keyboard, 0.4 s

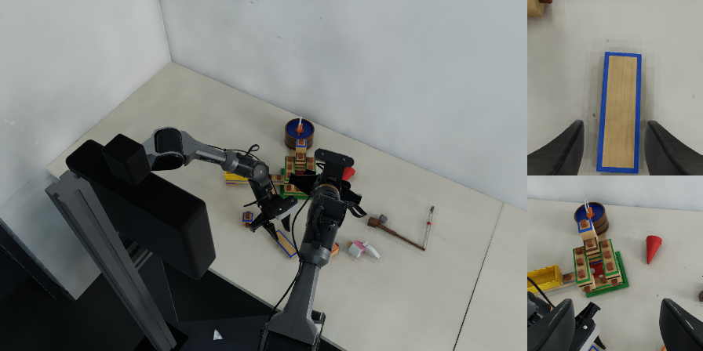R 138 824 619, 11 61 78, 95 18 -26, 57. L 44 1131 657, 34 85 -40, -77 1 -63, 39. Camera 1176, -1 79 61, 100 1 0

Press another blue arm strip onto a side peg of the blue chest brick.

R> a32 f20 w19 i2 q5 j4 L> a31 r24 w34 k2 q10 j3 z18
